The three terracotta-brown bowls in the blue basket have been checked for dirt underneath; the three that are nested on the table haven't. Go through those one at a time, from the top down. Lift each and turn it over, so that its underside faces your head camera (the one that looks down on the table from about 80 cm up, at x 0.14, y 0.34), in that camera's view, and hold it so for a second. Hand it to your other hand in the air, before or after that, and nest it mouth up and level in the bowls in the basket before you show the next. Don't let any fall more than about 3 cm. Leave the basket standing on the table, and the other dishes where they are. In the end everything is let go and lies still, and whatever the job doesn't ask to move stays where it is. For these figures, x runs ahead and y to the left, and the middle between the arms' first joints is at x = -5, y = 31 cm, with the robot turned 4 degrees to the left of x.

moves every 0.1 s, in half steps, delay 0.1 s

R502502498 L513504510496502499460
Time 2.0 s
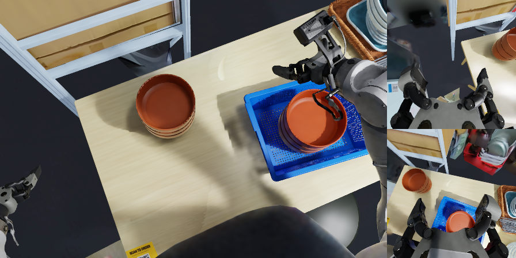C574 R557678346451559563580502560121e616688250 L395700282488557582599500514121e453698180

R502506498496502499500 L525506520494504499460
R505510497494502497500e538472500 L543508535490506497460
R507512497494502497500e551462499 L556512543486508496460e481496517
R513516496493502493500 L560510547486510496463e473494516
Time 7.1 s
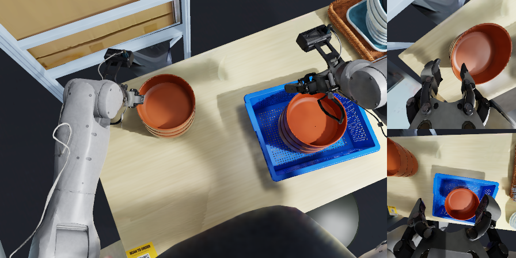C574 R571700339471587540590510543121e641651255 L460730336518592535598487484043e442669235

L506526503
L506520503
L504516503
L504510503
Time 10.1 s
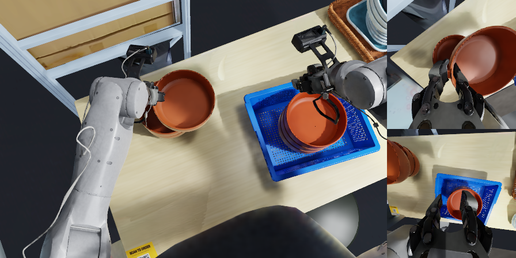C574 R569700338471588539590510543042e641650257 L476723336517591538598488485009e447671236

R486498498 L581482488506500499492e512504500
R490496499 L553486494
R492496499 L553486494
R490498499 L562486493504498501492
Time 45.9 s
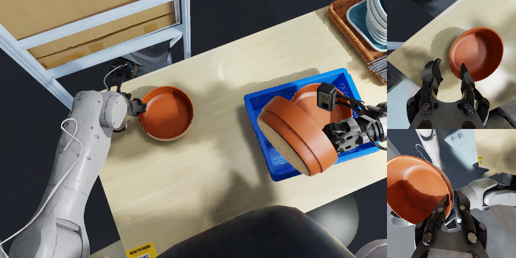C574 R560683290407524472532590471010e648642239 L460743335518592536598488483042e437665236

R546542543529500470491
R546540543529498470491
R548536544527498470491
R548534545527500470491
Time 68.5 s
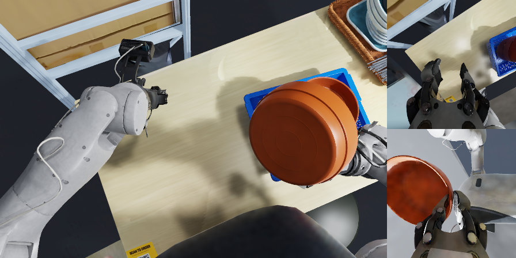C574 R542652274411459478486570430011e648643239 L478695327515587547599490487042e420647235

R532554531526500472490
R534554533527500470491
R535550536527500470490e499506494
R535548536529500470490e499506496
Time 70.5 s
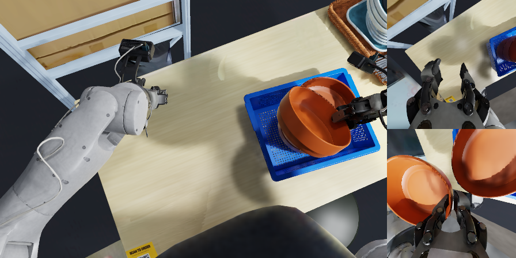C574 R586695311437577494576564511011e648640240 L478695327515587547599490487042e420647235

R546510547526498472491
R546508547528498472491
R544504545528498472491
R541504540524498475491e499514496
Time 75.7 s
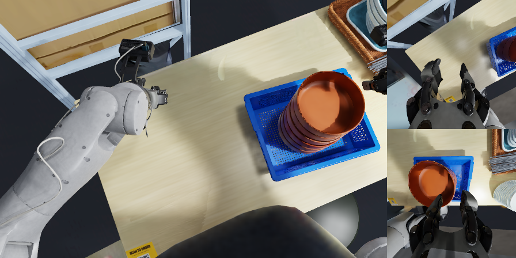C574 R607688331479593531595511531042e648643240 L478695327515587547599490487042e420647235

hold
hold
hold
hold
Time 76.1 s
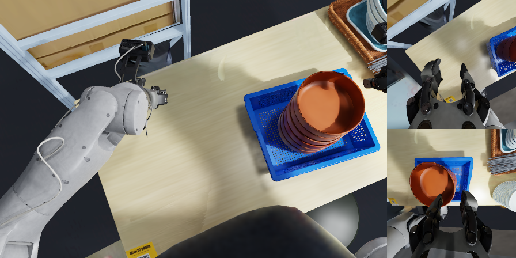C574 R607687332479593531595511531042e648643240 L478695327515587547599490487042e420647235

hold
hold
hold
hold
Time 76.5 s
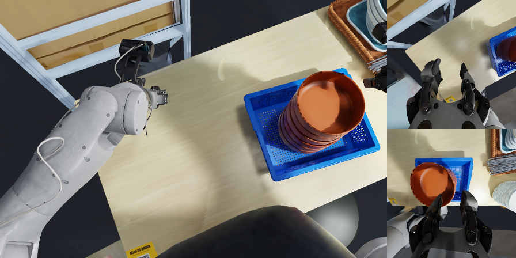C574 R607687332479593531595511531042e648643240 L478695327515587547599490487042e420647235

hold
hold
hold
hold
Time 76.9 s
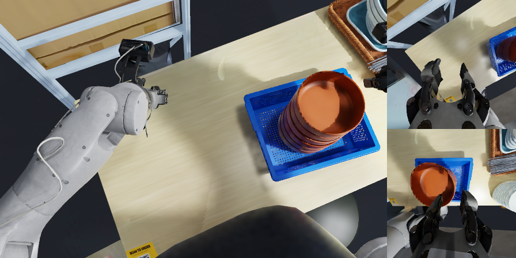C574 R607687332479593531595511531042e648643240 L478695327515587547599490487042e420647235

done
